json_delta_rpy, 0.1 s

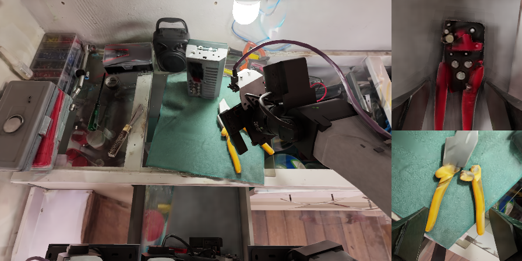R 298 -132 71, 45 30 -84, 55 -84 0, 86. L -14 -37 -154, -4 -58 -81, -100 0 4, 75. Camera 77 -7 568, 41 1 -91, 1 -100 0

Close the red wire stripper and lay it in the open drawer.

{"left": {"position": {"x": 0.0, "y": -1.3, "z": 0.3}, "rotation": {"roll": -0.3, "pitch": 0.0, "yaw": 0.0}, "grip": 0.87}}
